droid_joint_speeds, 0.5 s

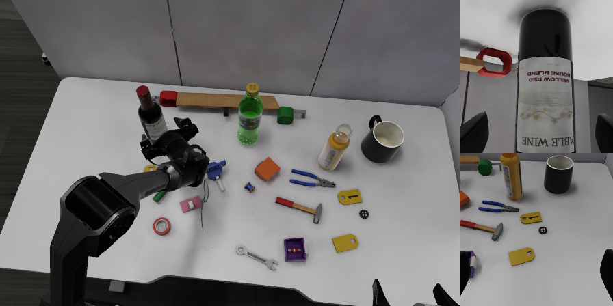R joints 4 0 -24 -3 59 -1, 115 -312 246, 88 3 -48, 4 -100 1, 99. L joints -34 120 -70 81 56 51, 459 226 120, 68 54 -50, -62 78 0, 85. Camera -4 -7 938, 46 5 -89, 12 -99 0

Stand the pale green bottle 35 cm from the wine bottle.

[0.00, 0.00, 0.00, 0.00, 0.00, 0.00, 0.00, -0.07, -0.06, 0.02, -0.06, 0.05, 0.03, 0.13]
